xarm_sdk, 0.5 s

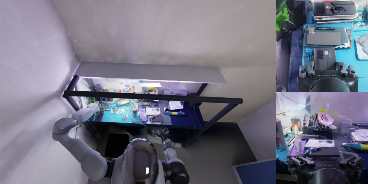R 416 -219 109, 95 14 -29, 15 -99 0, 102. L 589 462 31, 37 4 -93, -3 -100 -5, 65. Camera -64 15 1239, 64 1 -77, 4 -100 2
right.set_servo_cartesian([416.0, -218.7, 109.4, -179.9, -73.0, 8.3])
right.set_gripper_position(850)
left.set_servo_cartesian([588.8, 461.6, 30.7, -176.7, -21.7, -3.0])
left.set_gripper_position(542)

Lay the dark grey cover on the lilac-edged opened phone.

left.set_servo_cartesian([588.4, 462.4, 24.3, -176.7, -21.7, -2.9])
left.set_gripper_position(434)
